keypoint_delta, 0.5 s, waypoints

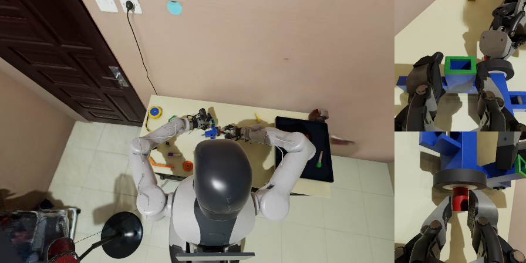R 161 1180 433, -83 50 24, -19 -66 73, 20. L 92 1142 482, 93 28 23, 26 -6 -96, 39. Camera 1227, -1 94 34, 100 1 0

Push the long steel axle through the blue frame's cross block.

R500503501496487513504513484 L500503501491502537511497462
